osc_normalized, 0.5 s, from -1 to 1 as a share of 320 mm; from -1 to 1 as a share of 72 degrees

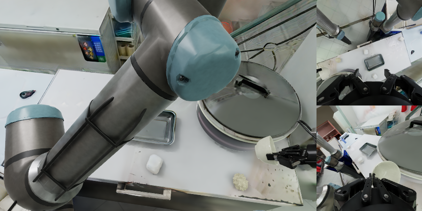R 435 -351 295, 5 71 -70, 78 -47 -42, 4. L 430 30 572, 4 17 -99, 21 96 17, 87. Camera 78 -34 989, 54 16 -83, 29 -96 0

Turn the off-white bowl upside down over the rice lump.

[0.000, 0.035, 0.052, 0.060, 0.012, -0.007, 1.00, 0.000, 0.000, 0.000, 0.000, 0.000, 0.000, -1.00]
